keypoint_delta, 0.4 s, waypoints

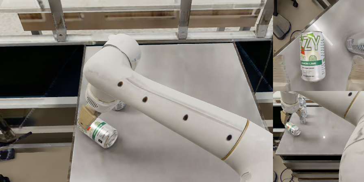R -108 666 464, -26 94 22, 64 -1 77, 109. Camera 771, 0 78 63, 100 0 0

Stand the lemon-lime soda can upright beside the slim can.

R466503509516506478516508490
